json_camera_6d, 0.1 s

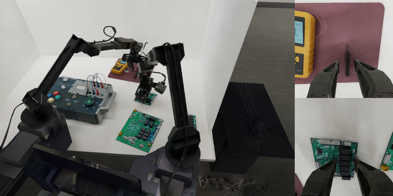R -15 3 1108, 1 69 72, -37 67 -64, 35. L -68 -178 1249, 5 54 84, 96 20 -19, 31. Camera 819, 0 -69 -72
{"right": {"position": [-0.015, 0.003, 1.108], "rotation": [0.927, 0.266, -0.264, -0.375, 0.669, -0.642], "gripper": 0.035}, "left": {"position": [-0.068, -0.178, 1.249], "rotation": [0.274, -0.817, 0.507, 0.960, 0.202, -0.192], "gripper": 0.031}}

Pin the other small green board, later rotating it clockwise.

{"right": {"position": [-0.014, -0.005, 1.097], "rotation": [0.929, 0.262, -0.263, -0.371, 0.667, -0.647], "gripper": 0.050}, "left": {"position": [-0.068, -0.166, 1.249], "rotation": [0.273, -0.878, 0.394, 0.957, 0.208, -0.200], "gripper": 0.031}}
